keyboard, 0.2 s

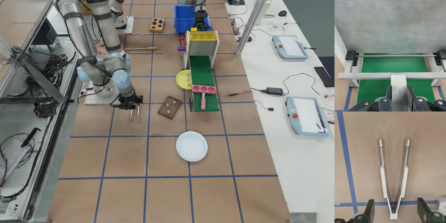R -212 906 574, 0 99 17, -100 0 1, 62. L 230 864 1124, -1 70 -72, -100 0 2, 24. Camera 998, 0 87 50, 100 1 0

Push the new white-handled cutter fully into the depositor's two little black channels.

L> s4 x24
